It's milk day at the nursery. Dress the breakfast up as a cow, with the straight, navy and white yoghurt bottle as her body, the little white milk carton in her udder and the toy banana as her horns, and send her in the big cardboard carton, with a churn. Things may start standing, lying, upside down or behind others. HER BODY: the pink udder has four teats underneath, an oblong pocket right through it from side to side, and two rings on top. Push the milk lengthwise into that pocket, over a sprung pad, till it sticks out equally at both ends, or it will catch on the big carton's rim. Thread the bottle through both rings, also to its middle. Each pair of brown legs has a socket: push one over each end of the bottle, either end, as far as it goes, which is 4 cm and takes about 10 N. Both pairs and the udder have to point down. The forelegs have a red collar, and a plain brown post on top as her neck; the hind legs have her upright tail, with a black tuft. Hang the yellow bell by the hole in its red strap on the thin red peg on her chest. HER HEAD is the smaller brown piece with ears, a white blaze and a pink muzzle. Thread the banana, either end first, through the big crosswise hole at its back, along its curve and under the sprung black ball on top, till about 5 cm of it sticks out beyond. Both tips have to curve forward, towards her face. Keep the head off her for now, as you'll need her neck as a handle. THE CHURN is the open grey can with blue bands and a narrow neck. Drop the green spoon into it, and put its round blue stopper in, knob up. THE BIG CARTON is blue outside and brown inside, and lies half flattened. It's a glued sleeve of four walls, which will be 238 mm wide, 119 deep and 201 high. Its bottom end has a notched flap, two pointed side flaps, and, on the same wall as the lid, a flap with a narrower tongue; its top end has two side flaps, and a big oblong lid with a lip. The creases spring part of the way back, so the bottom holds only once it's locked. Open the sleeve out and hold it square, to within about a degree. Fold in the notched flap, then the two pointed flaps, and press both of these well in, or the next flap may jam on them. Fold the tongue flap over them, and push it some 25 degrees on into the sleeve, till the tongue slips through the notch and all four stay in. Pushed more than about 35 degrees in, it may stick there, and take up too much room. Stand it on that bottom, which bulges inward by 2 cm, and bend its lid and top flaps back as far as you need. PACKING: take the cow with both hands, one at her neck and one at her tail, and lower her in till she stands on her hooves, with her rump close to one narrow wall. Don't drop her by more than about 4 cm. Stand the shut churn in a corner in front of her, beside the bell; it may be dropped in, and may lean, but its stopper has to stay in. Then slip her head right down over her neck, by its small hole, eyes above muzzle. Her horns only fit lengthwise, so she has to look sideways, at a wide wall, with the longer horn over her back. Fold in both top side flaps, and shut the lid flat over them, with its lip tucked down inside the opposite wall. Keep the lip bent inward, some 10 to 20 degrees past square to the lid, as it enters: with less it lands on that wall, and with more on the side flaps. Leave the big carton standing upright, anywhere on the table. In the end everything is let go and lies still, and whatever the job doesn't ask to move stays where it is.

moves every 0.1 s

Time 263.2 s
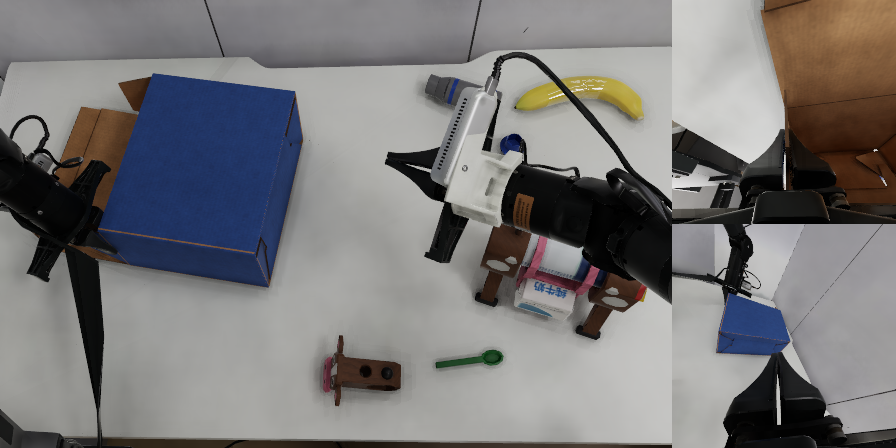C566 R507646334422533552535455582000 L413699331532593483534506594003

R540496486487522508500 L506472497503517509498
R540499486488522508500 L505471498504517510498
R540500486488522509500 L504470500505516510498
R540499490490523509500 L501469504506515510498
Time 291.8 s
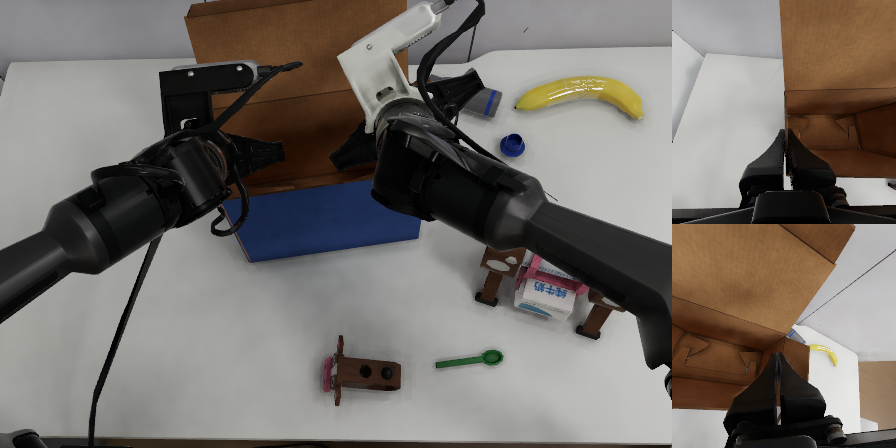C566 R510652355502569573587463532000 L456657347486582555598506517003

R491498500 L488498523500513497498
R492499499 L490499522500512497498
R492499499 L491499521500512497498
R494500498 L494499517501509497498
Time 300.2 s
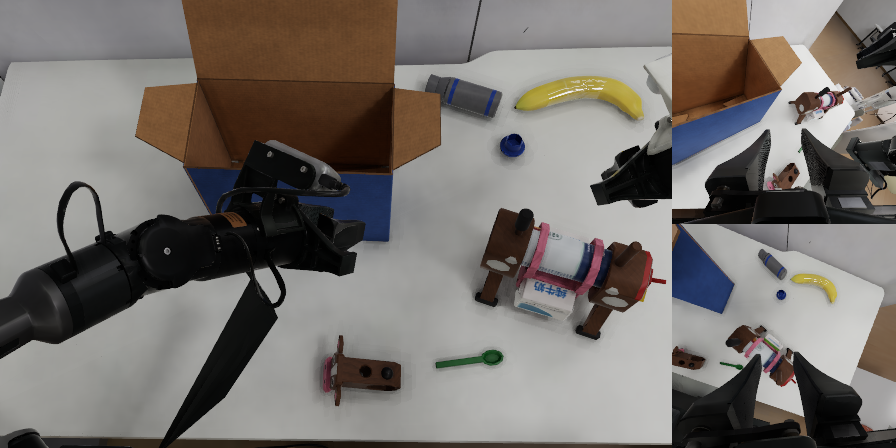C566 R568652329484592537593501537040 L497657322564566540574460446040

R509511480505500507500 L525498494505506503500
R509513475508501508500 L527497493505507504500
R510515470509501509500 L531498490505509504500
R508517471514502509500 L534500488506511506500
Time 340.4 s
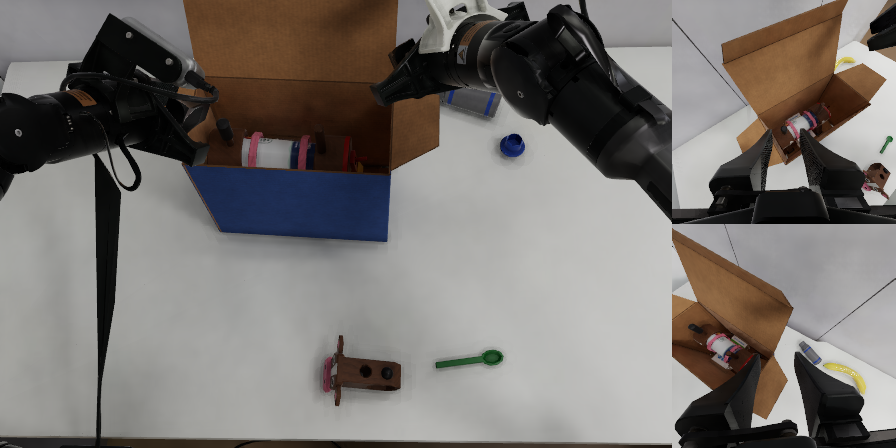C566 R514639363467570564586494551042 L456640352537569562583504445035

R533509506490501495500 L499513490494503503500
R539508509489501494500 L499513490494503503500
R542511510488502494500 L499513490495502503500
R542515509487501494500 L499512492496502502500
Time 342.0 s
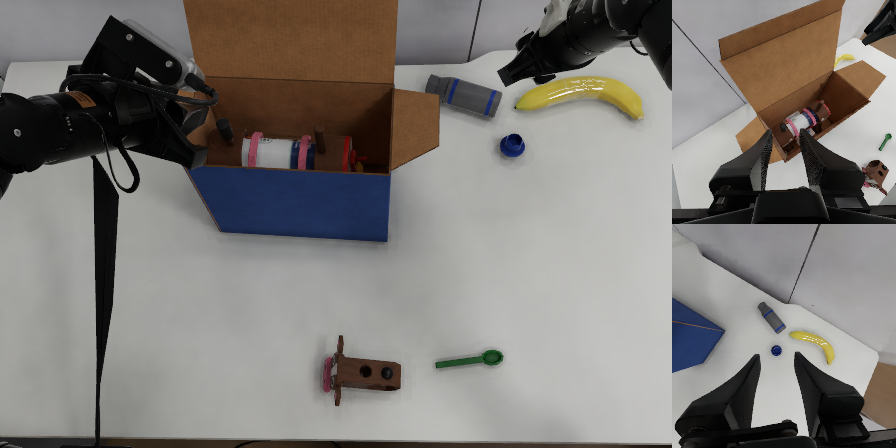C566 R551660374484589543587492549042 L456641351537570560583504444035

R505549493490501500500 L500511493496502502500
R506557492489502500500 L500510493496502502500
R504546491490502500500 L500510494496501502500
R504546491490502500500 L500509495497501502500
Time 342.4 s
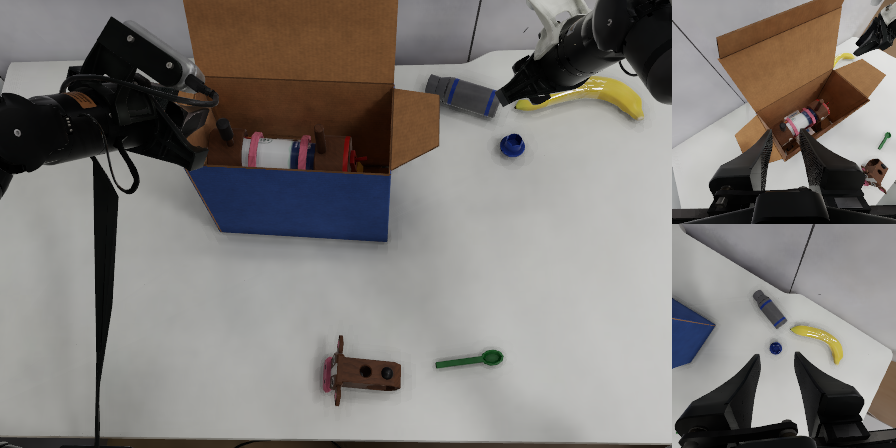C566 R553672374486591539587493549042 L456641351537571560583504444035

R505548491489502500500 L499509495497501501500
R506553490489502499500 L500509495497501501500
R505545489489502500500 L500509495497501501500
R505540489490502500500 L501509495497501501500
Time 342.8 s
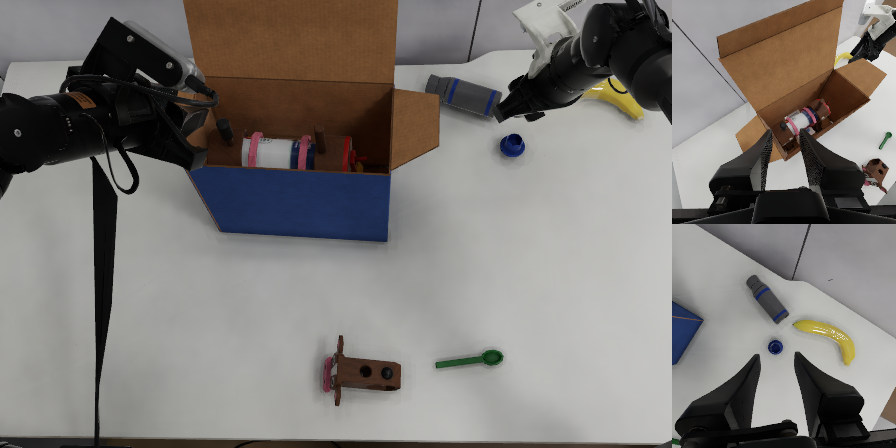C566 R554683374487593534587494549042 L455641351537571560583504444035

R505536489491502500500 L500509495497501501500
R505535489492501500500 L500509495497501501500
R504533488492501500500 L500509495497501501500
R503530488492501500500 L500509495497501501500
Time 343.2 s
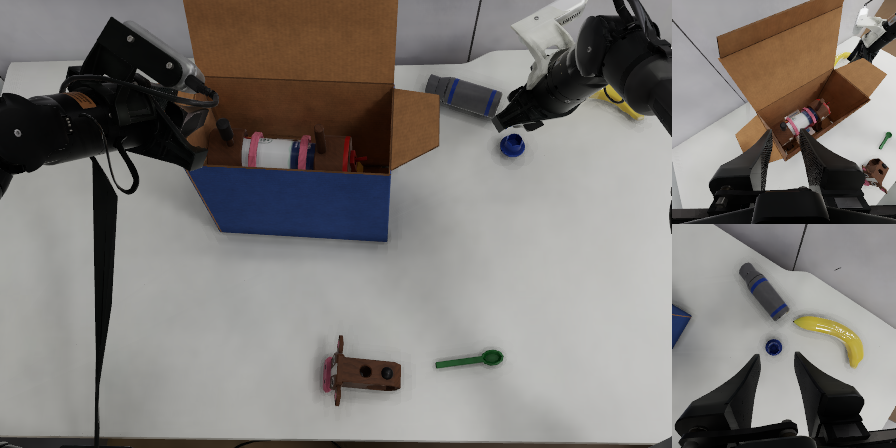C566 R555689374488594531587495549042 L455641351537571560583504444035

R503526489492502500500 L500509495497501501500
R503525488492502500500 L500509495497501501500
R503524488492502500500 L500507496497501501500
R503523489493502500500 L500505497
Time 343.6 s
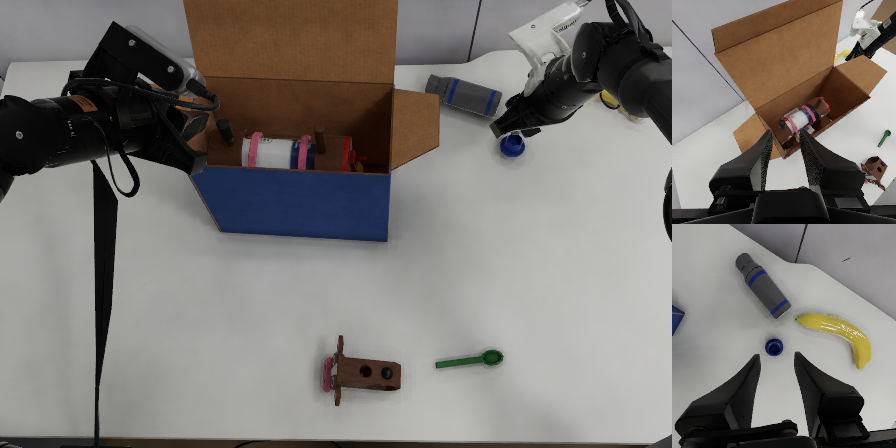C566 R555693374488595529587496549042 L455642350537572558583503444035

R503523489493502500500 L500504498
R503520489494502500500 L500503499
R503517489494502500500 L500502499
R503515488494502500500 L500503499
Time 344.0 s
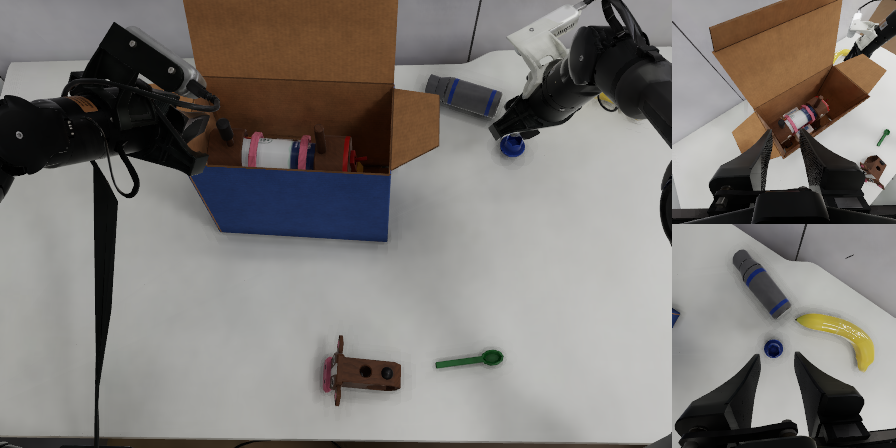C566 R555694374489595529587495549042 L455643349537572558582503443035

R503515488493501500500 L500503499
R503515488493502501500 L500503499
R503515488493502501500 L500502500
R503514488494502501500 L500502500
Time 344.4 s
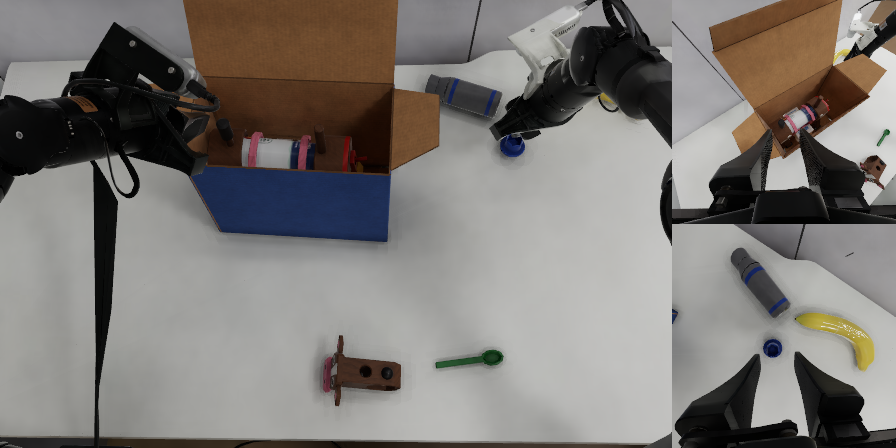C566 R556695374489595529587495548042 L455643349537572558582503443035

R502514488494501501500 L500502500
R501514488494501501500 L499502500
R501514487493501500500 L500502499
R501514487493502501500 L500502500
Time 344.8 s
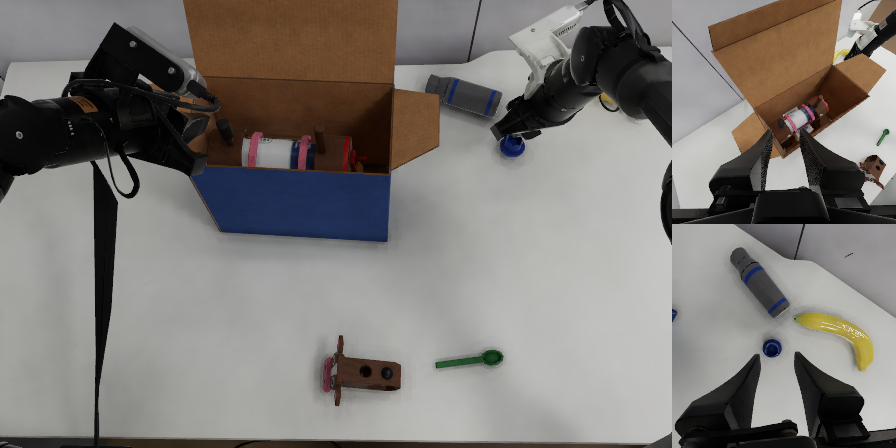C566 R556695374489595529587495549042 L456643349537573558582503443035

R501514487493502501500 L500502500
R501514487493502501500 L499502500
R501514488494502501500 L499502500
R501514487493502501500 L500502500
R500521486492502501500 L500502500
R499527486491502501500 L500502500
R498532485490503501500 L499502500
R497534485490503501500 L499502500
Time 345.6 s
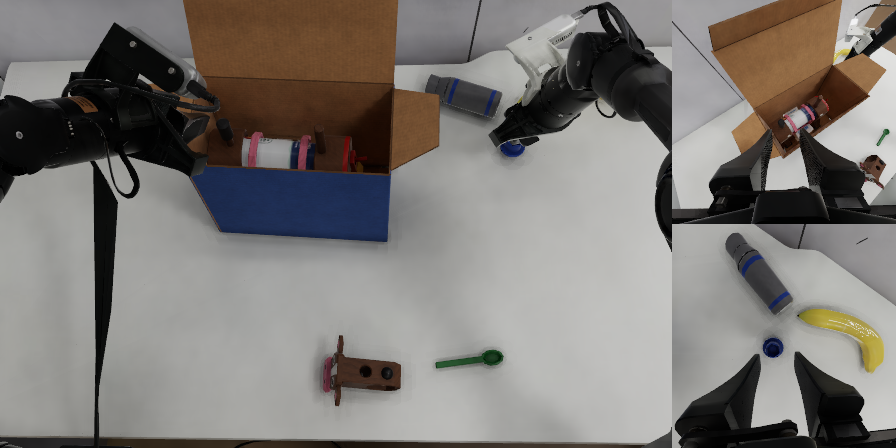C566 R556699373489596526587497549042 L456643349537573558582503443035

R497532486491503501500
R497529487492503501500 L500502500
R497523488493502501500 L500502500
R497521489494502502500
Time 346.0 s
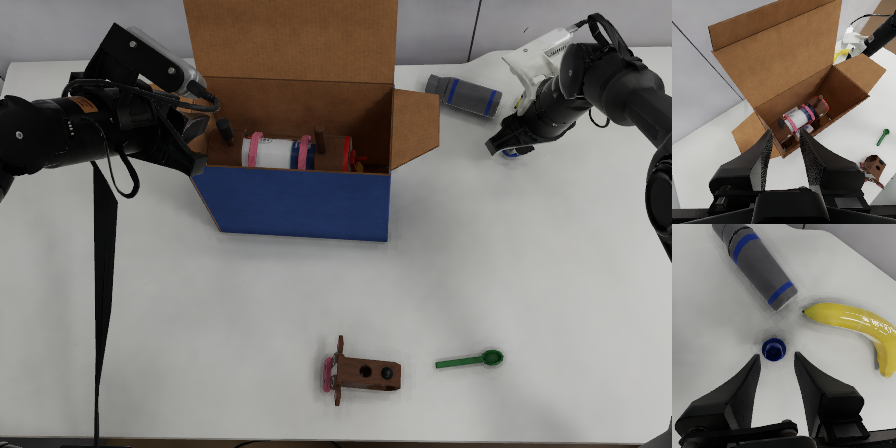C566 R556705372490597524588498548042 L456643349537573558582503443035

R497520489494502502500
R497519489494502501500
R497519489494502501500
R497520490494502501500
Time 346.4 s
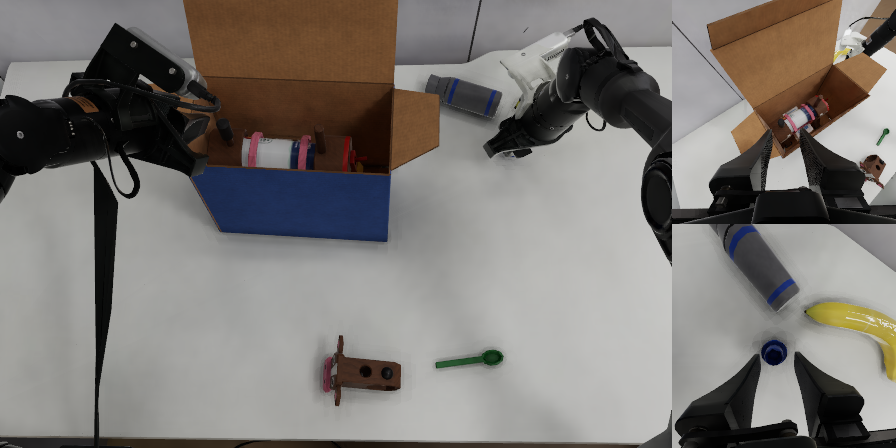C566 R556707372490597523588498547042 L456643349537573558582503443035

R497517490494502501500
R497517490494502501500
R497518490494502501500
R497517490495501501495
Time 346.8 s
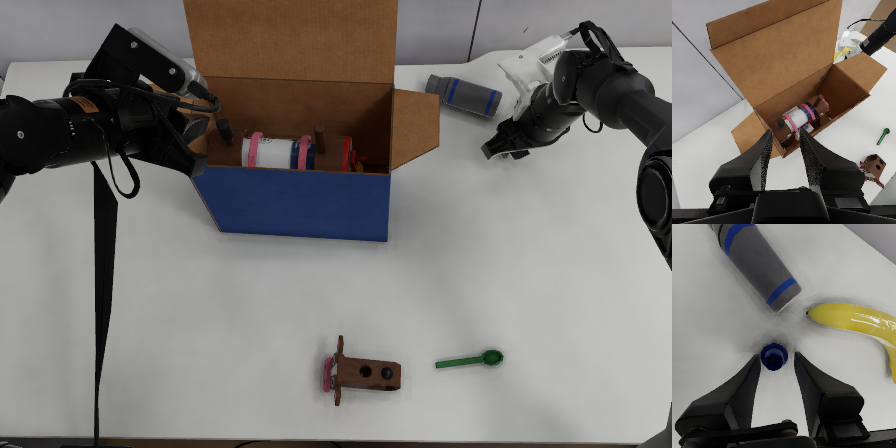C566 R555709373490597523588498547042 L455643349537573558582503443035

R497515489495501501495
R498512489495502501490
R498512487494502501490
R498513487494502501490
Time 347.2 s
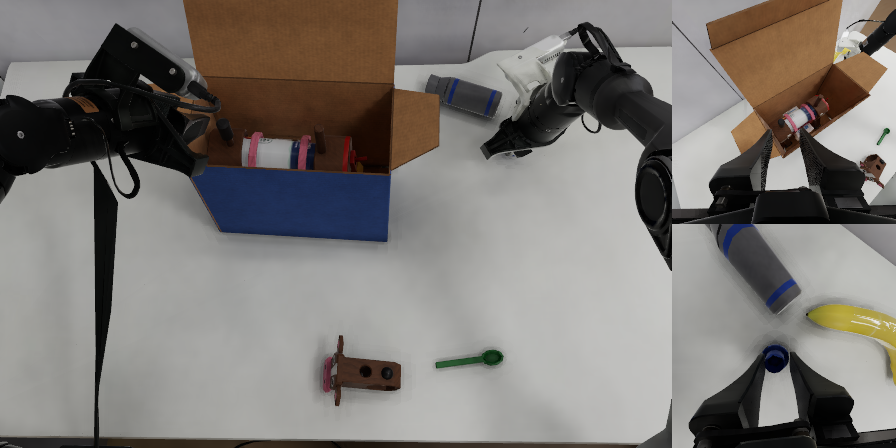C566 R555709373490597524588498547031 L455643349537573557582503443035

R498512487494501501490
R498512487494501501490
R498512487494501501490
R498512487494502501495
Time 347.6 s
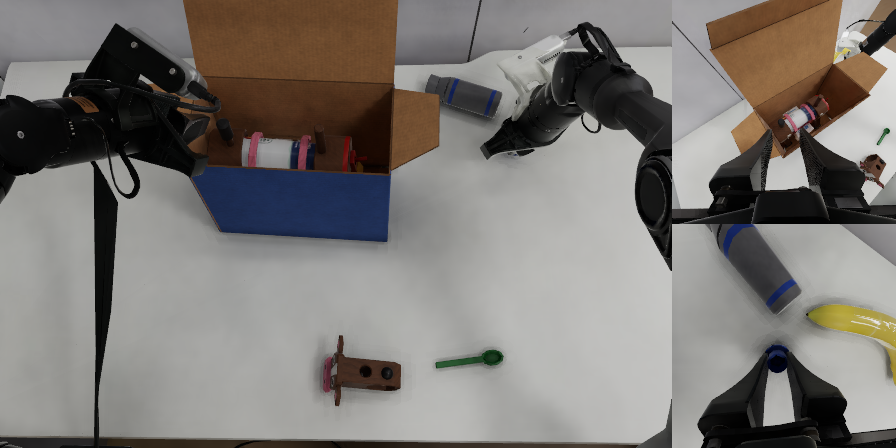C566 R555709373490597524588498547023 L455643349537573557582503443035

R498512487494502501495
R498512487494502501495
R498512487494501501505
R498512487494501501500
R499511488494501501500
R499511488494501501500
R499511488494501501500
R499511488494501501500
R499511488494501501500
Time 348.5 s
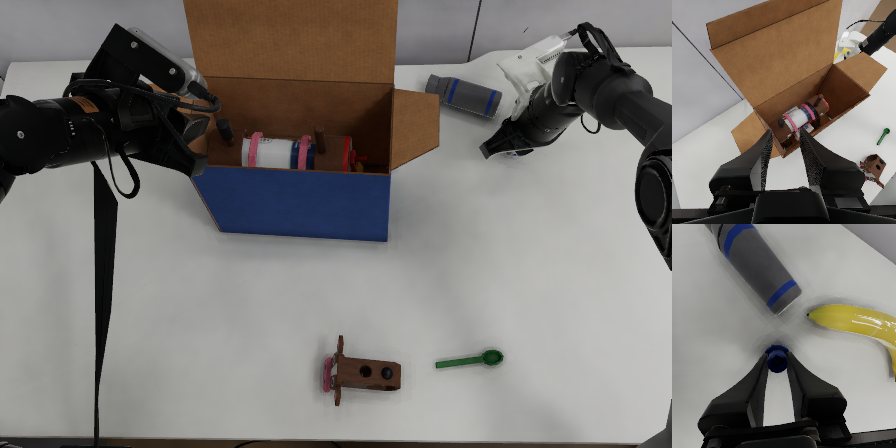C566 R555709373489597524588498547023 L455643349537573557582503443035

R499511488494501501500
R500511489495501500500
R500511489495500500500
R500510490495500500500
R500511489495500500500
R500511489495500500500
R500511489495500500500
R500510489495500500500
R500511489495500500500
R500511489495500500500
R500510490495500500500
R500507491496500500500 L507499496494498496500
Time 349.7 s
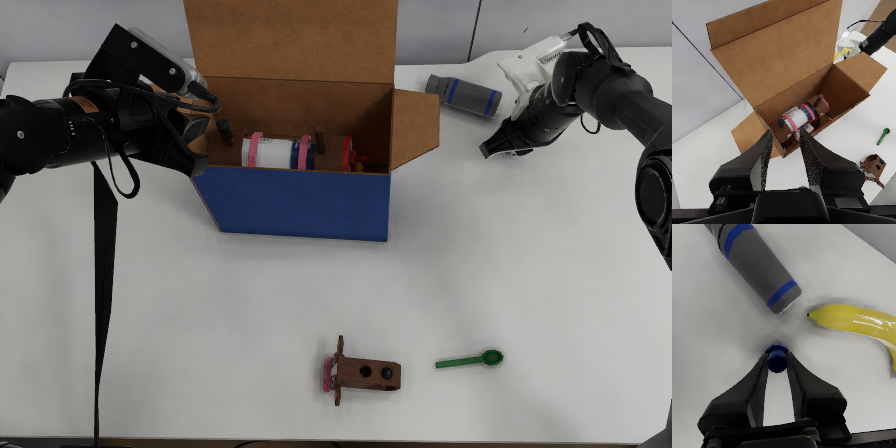C566 R555709373489596524589499546023 L456643349537573557582503443035

R500504494497500500500 L514498493487495492500
R500502495 L520496490483493489500
R500500496498500500500 L523495489481492488500
R500498498 L523495489480492488500
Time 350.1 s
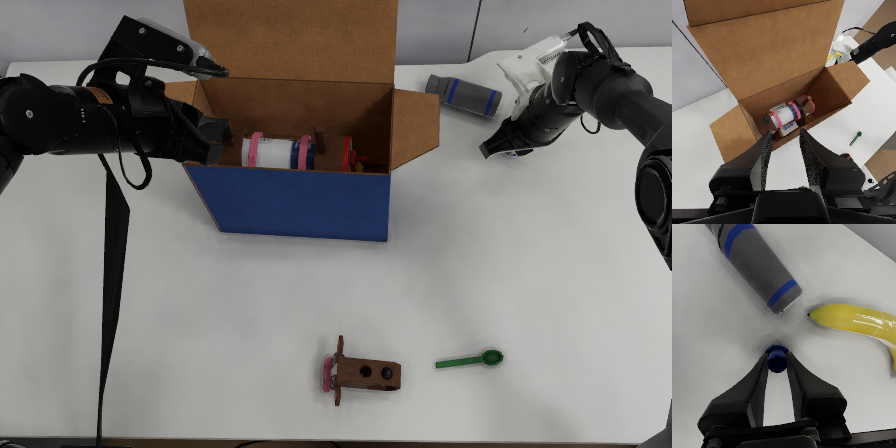C566 R555709373489597523589499546023 L461643347541579546586485451035

R500496499500500500500 L523495489480492488500
R500495500 L524494488480492488500
R500495501 L525494488480492487500
R500494501 L526493488480491487500
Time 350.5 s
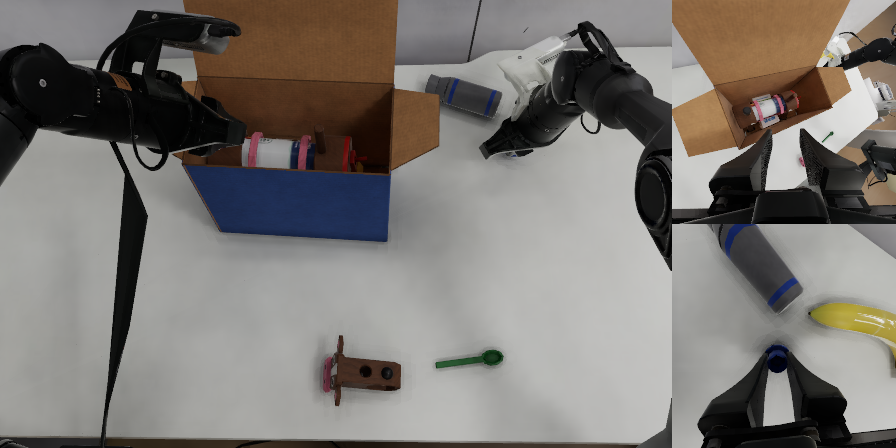C566 R555709373489597523589499546023 L467643344546583532587466464035

R500494501 L526493488480491486500
R500483500501500501500 L526492488480491486500
R500472499 L526492487480492486500
R496464491500504506500 L527492487480492486500
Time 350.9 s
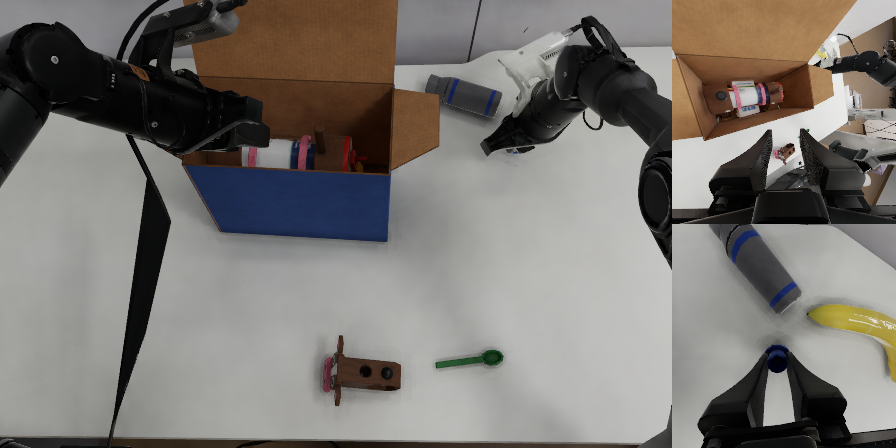C566 R554705373488597523589500546023 L473642340554582519584449483035

R492461483498508511500 L527492487479492486500
R488463475497511516500 L527491488479492487500
R488466470496513519500 L527491488479492487500
R488467469496514520500 L527490487480492486500
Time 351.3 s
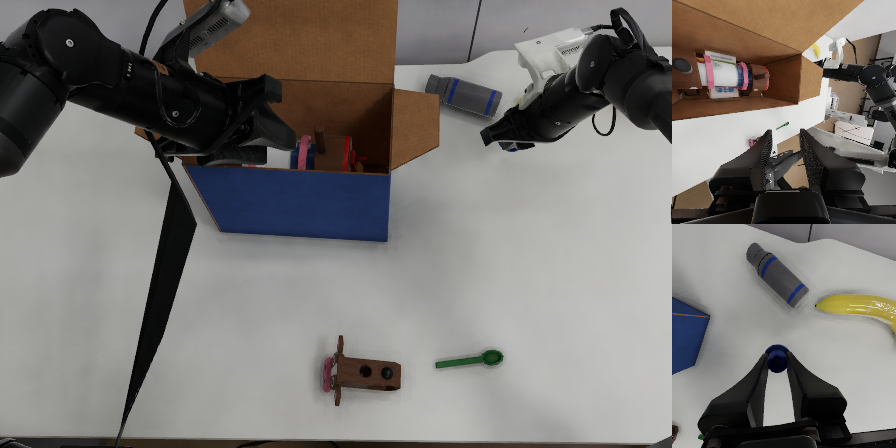C566 R550694366475594523592516535023 L480641337562578506578437505035

R487467469496514520500 L526490487480492486500
R487466470496513520500 L526490487480493486500
R486466470496513520500 L526491487479493486500
R486466469496513520500 L526491486479493487500
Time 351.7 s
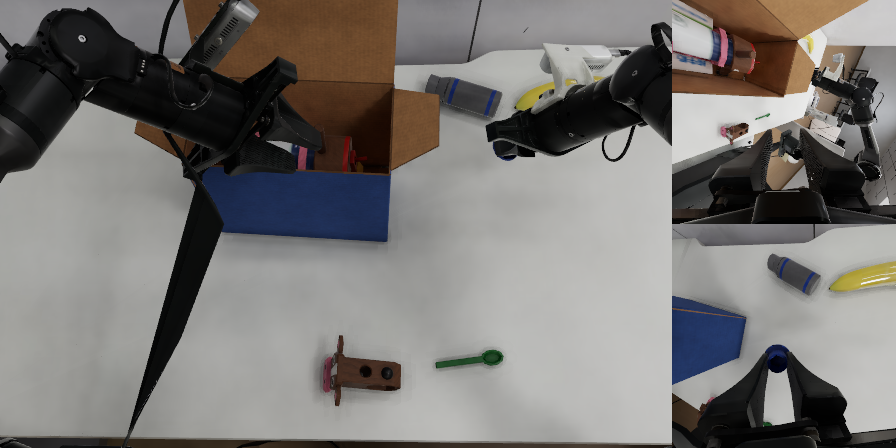C566 R545684357460588526591537519023 L487640335572569498567431526035

R486466469496513520500 L526491486479493487500
R486466469496512520500 L526493485478493487500
R485465469496512520500 L525493485478493487500
R485466469496512520500 L525493486478492487500
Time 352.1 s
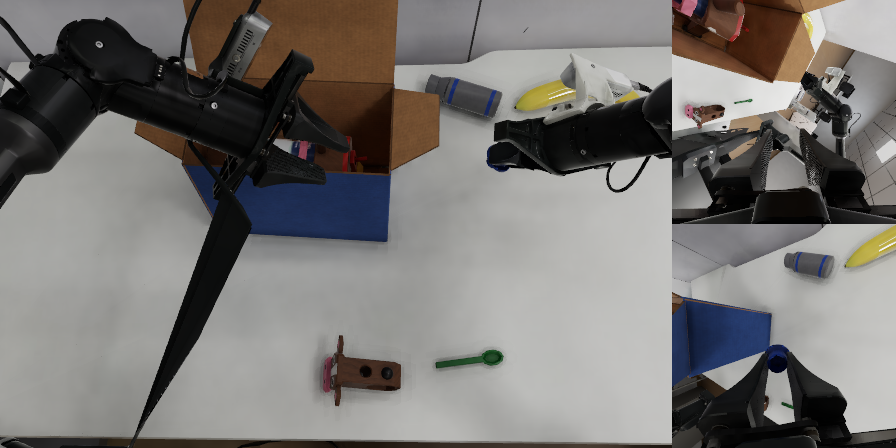C566 R541675348448580529584553505023 L493639331580560491557431544035

R485465469496513520500 L525493486478492487500
R485465470496513521500 L525493488479492486500
R485465470496513521500 L525493489479491486500
R485466470496513521500 L524492491479491487500
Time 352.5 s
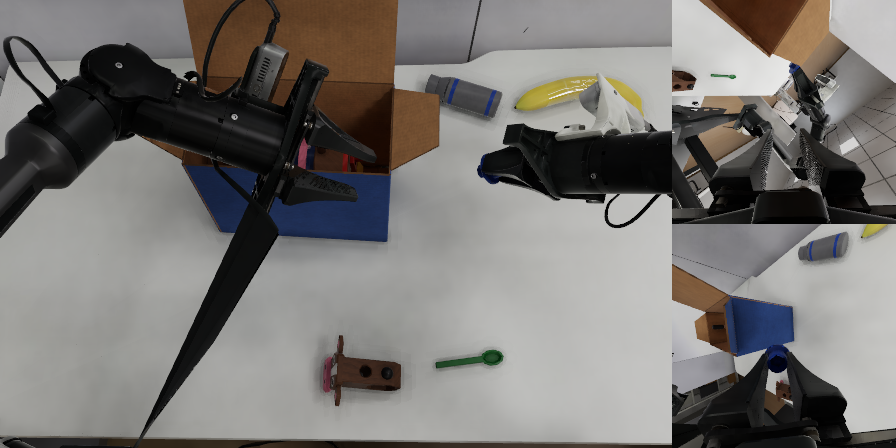C566 R535663338436567536569572489023 L501637326588544485542438566035

R485466470496513521500 L524492492479491487500
R486465470496513521500 L524492492479491487500
R486465470496513521500 L524492491479491487500
R485465470496513521500 L517494495485493491500
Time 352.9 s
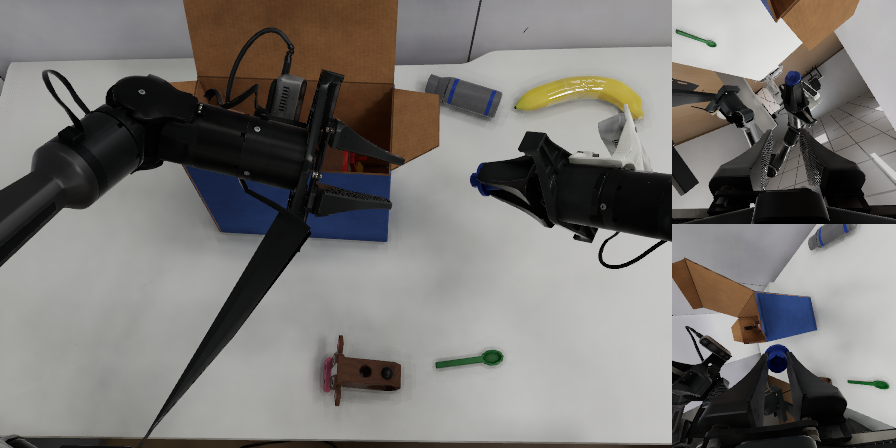C566 R531654330430556545552582478023 L508636323594531485530448580035

R485466471496512521500 L509496499492495495500
R490476480497509515500 L504498501496497498500
R492480484498509512500 L502498500
R494482485498508511500 L502498499
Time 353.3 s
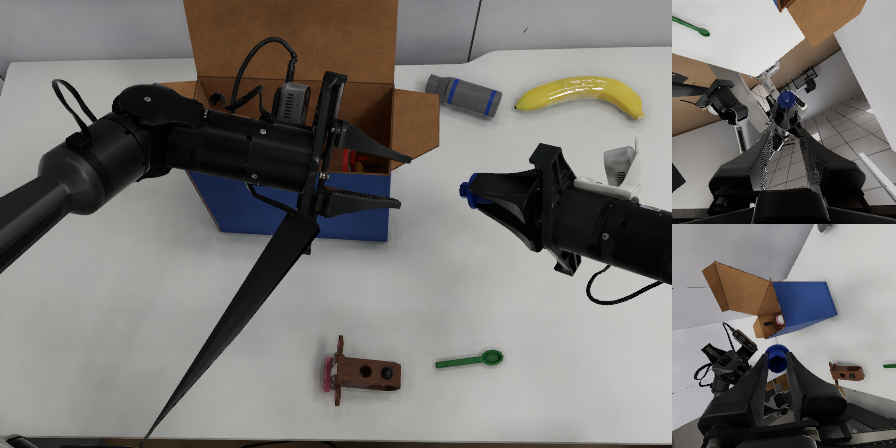C566 R526644322427544552532590469023 L509636322595527487526452584035

R494482485498508511500 L502498499
R495484488498507509500 L502498499
R495487491499506508500 L502498499
R496489493499505506500 L502498499
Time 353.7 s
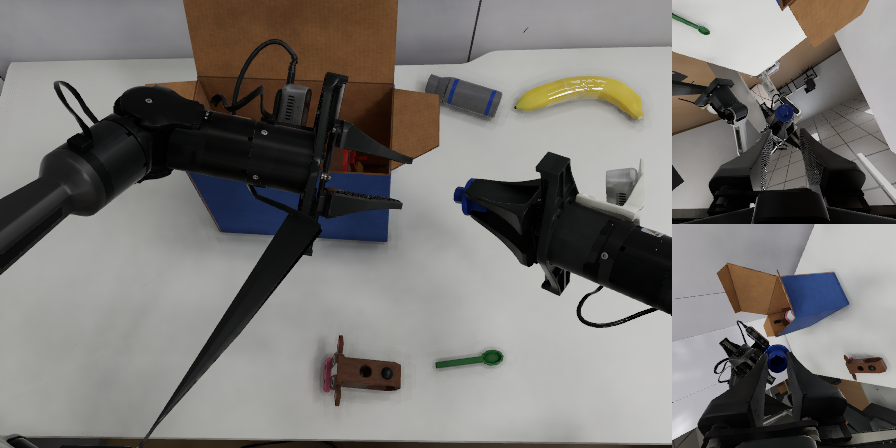C566 R524640318427538556522591466023 L510636322595527487525453585035

R496491495499504505500
R496491495499504505500
R498493497500503504500
R497495500500502503500
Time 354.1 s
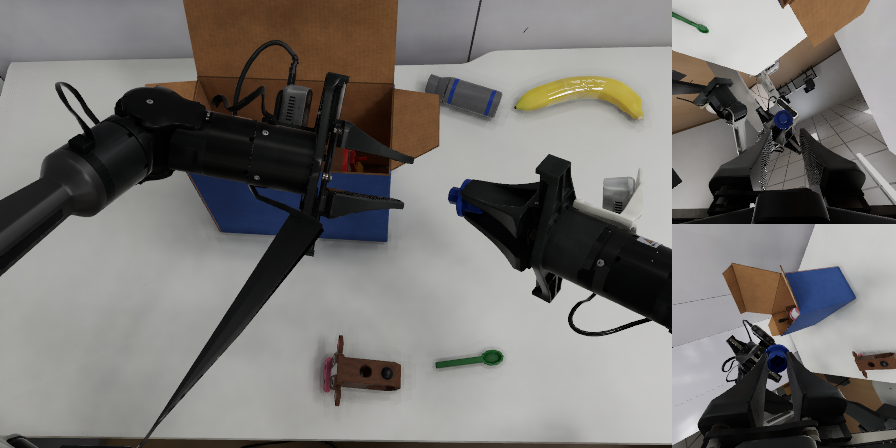C566 R522637317427535559516592465023 L510636322596527487525454585035

R495496502
R495497503
R497497503
R499497503
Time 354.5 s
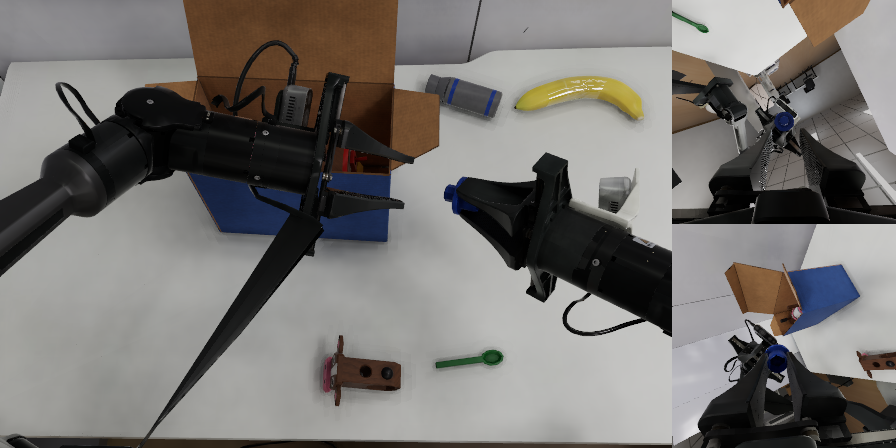C566 R521637317427534559515592465023 L510636322596527487524454585035

R499497502
R499497501
R500497501
R500498502
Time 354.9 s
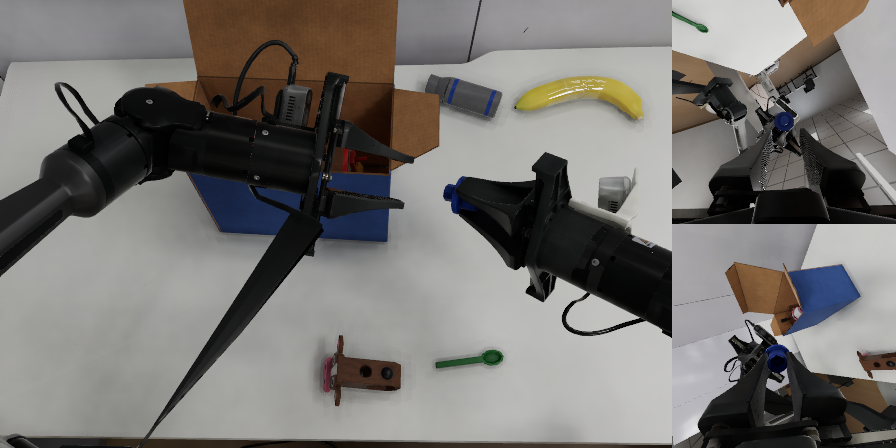C566 R521636317427534559515592465023 L510636322596526487524453585035

R500498502
R499498501
R499498501
R500498501
R500498501
R500498501
R499498501
R499498501 L505502500500501500500
R500498502 L511504500500502500500
R500498502 L515506500
R500498502 L517507502501502500500
R499498501 L515506503
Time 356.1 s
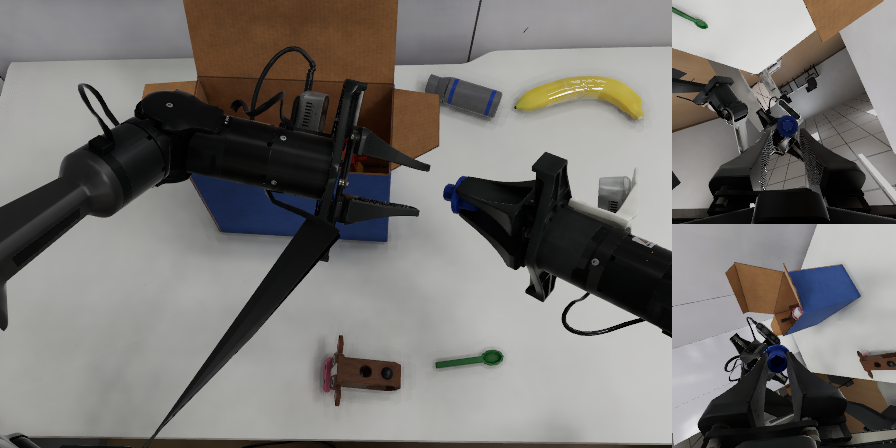C566 R521636317427534559515592465023 L514637321595527485526454585035

R499498501 L514504503
R499498501 L512503503
R500498501 L511503503502501499500
R500498501 L510502503
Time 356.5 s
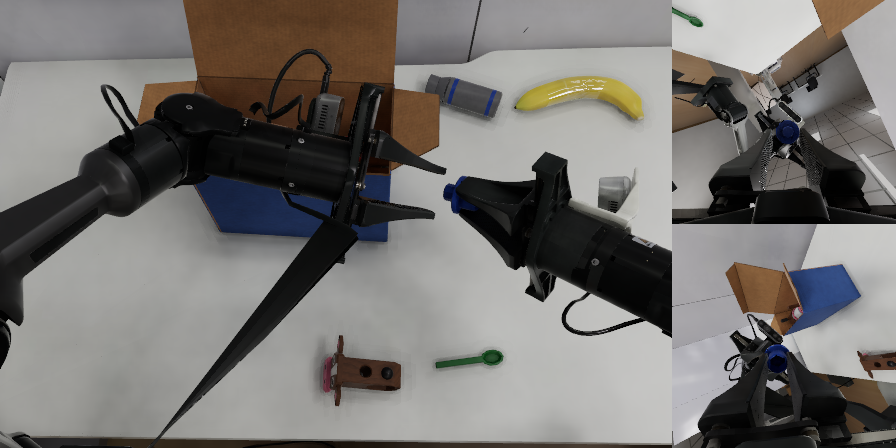C566 R521636317427534559515592465023 L518639321595526484527454585035

R500498501 L509502502
R500498501 L509502502
R500498501 L509502502
R500498501 L507501503501500500495
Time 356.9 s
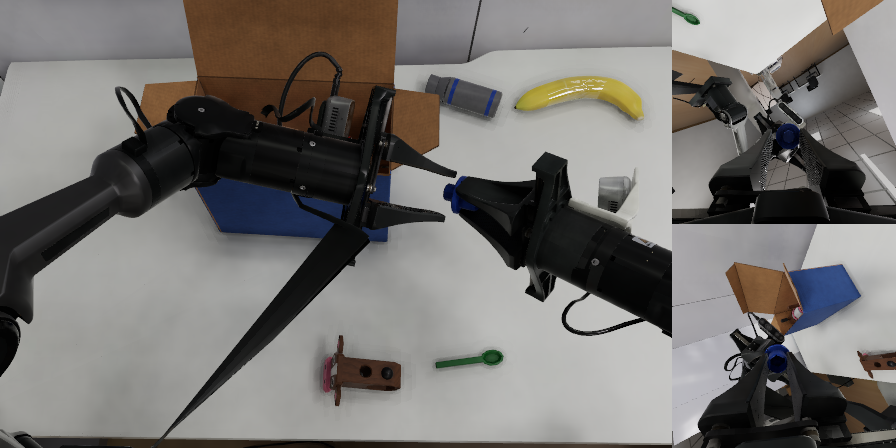C566 R521636317427534559515592465023 L520639320595526484527454585035

R499498501 L505501504501500500495
R499499501 L503500504501500500490
R499499501 L502501503501500500490
R500498502 L502501503501500500490
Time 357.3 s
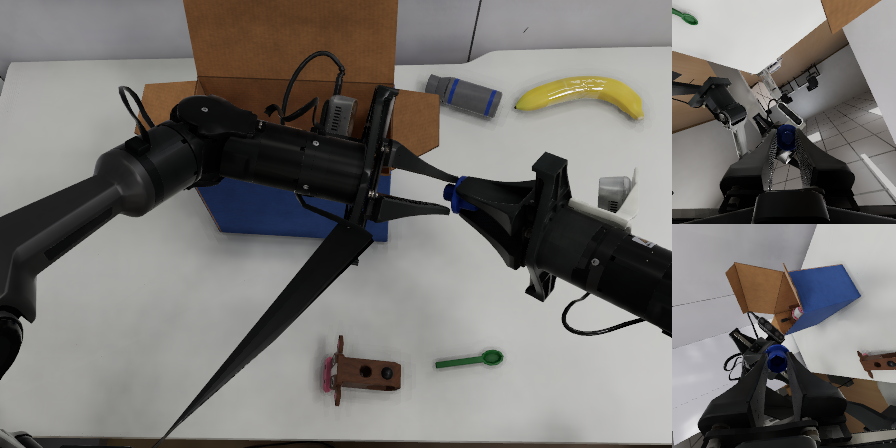C566 R521636317427534559515592465023 L521639320595526484527454584022

R500498501 L502501503501500500490
R500498501 L502501503501500500490
R500498501 L501501501501501500492
R500498501 L501501501501501500493
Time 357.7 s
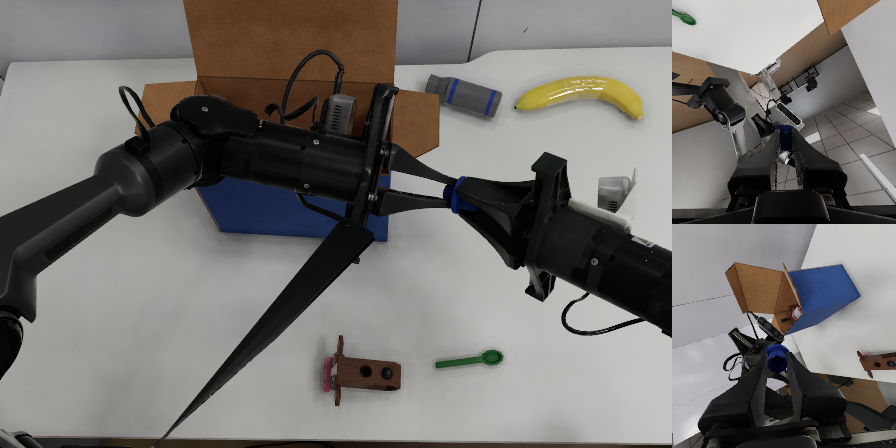C566 R521636317427534559515592465023 L521639321595526485526454585015

R499498501 L501501501501501500495
R499498501 L501501501501501500495
R500498501 L501501501501501500505
R500498502
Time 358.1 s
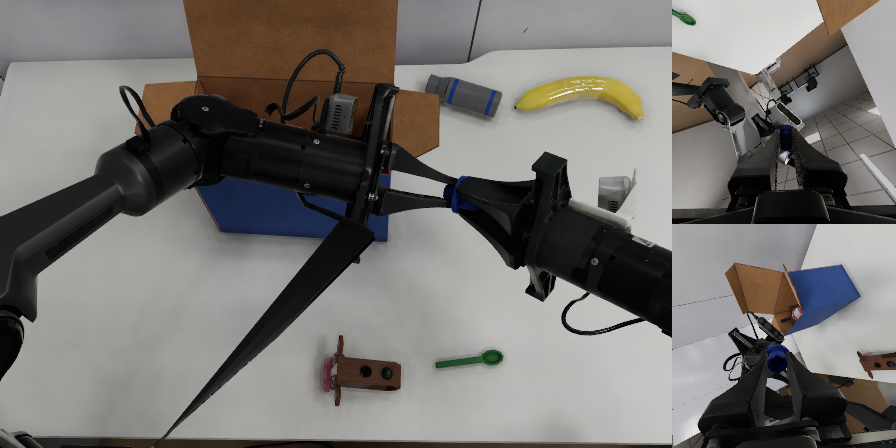C566 R521637317427534559515592465023 L521639321595526485526454585015

R499498501
R499498500
R499498500
R498498500
R498498500
R498498500
R498497500
R498497499
R498497499
R499498500
R499498500
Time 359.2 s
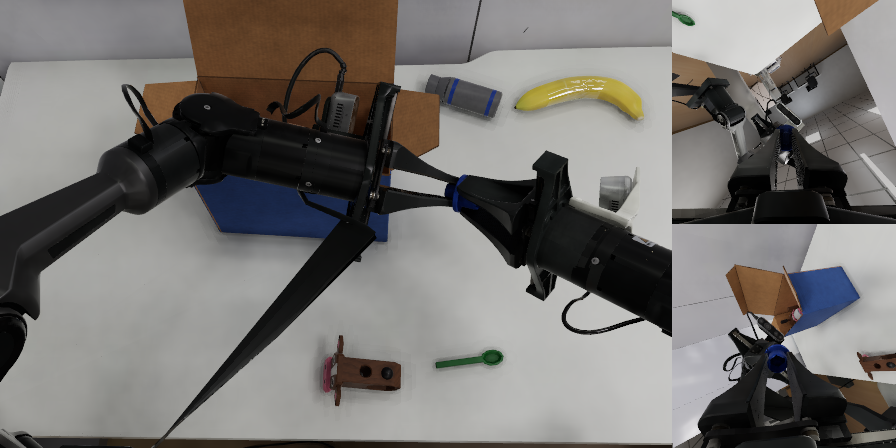C566 R522637318428534560515592465023 L521639321595526485526453584015

R498498500501499500520
R498498499501498500520
R498498500501499500512
R498498500
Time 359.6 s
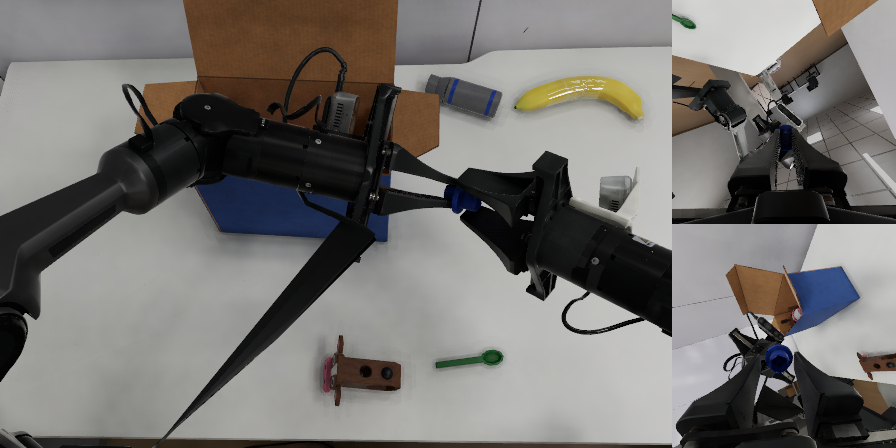C566 R522637318428534560515592465042 L521640321595527484527452583015

R508494492
R518490485
R523491483500498498500
R522494483501496495500
